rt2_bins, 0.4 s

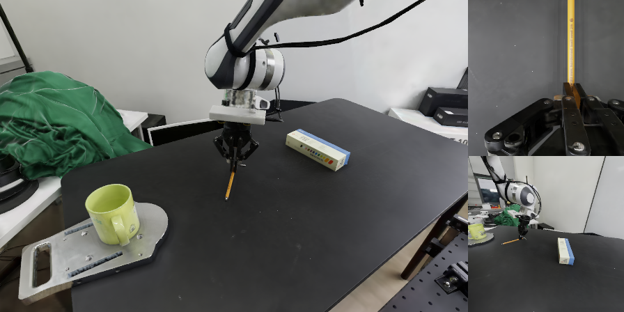R 609 63 43, -23 23 -95, 66 75 1, 7. Camera 127 380 471, 69 -46 -56, -54 -84 2

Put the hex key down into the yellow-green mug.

0 125 182 181 103 94 208 255
